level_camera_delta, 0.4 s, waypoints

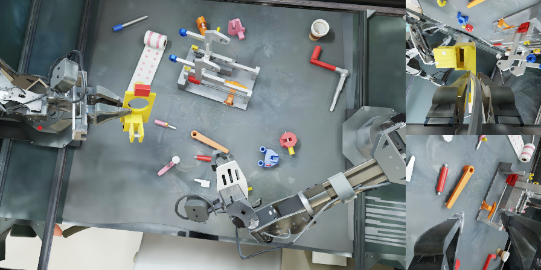R 45 769 80, -30 72 63, -22 -69 68, 46. L -162 662 183, 93 35 5, -17 32 93, 7. Camera 919, 1 98 19, 100 -1 0

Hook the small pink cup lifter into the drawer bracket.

R487511503470526516501 L501508497504500503493
